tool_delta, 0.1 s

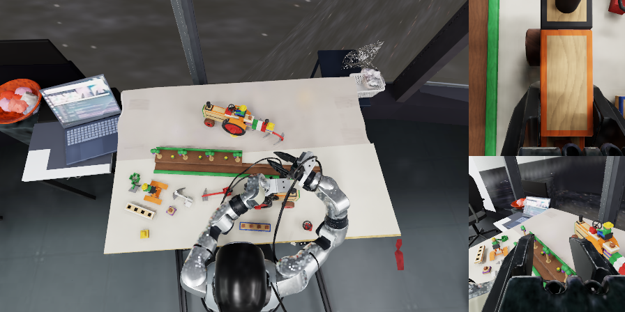R 112 694 272, -81 6 58, 59 14 80, 35. L 152 936 209, 54 84 -5, -5 -3 -100, 31. Camera 1031, -2 93 37, 100 2 0

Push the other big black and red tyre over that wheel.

R500500500500500500499 L502499498502500501486
